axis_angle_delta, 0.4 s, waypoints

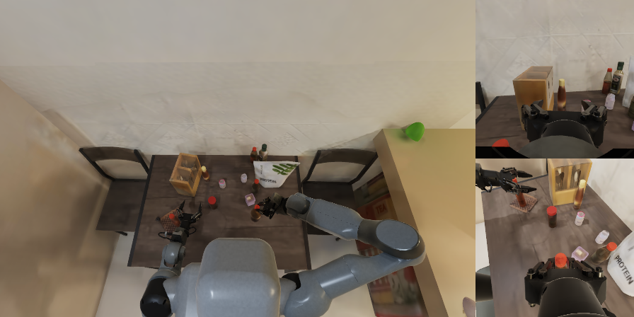R 378 -115 240, 21 50 -84, 93 -37 0, 26. L 414 229 204, 95 -11 -29, -12 -99 -1, 89. Camera 34 -47 1394, 48 3 -88, 2 -100 -2

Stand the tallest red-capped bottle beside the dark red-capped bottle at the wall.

right position: 8.0 13.2 1.4; rotation: 0.00 0.01 -1.00 26.3; gripper: 0.0
